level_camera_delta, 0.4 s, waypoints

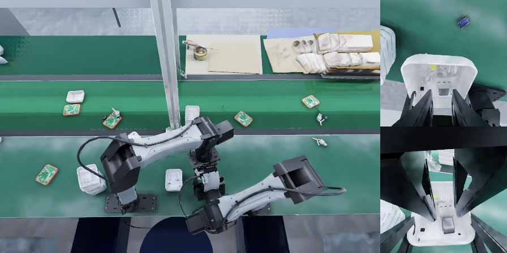R 60 759 200, -20 44 87, 97 -1 23, 65. L 59 745 217, 9 97 -22, 94 0 35, 25. Camera 866, 1 88 47, 100 -1 0

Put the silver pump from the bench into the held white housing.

R500500500500500500494 L500500502499500503499
